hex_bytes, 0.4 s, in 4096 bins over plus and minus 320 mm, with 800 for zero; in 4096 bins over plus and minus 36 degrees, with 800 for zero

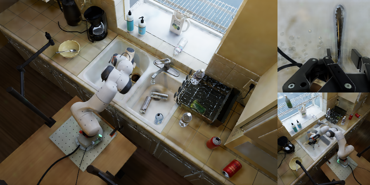R -138 1636 1004, -25 96 -13, -45 0 89, 44. Camera 1410, 1 89 45, 100 -1 0

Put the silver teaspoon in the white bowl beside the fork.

80080183B800800800811
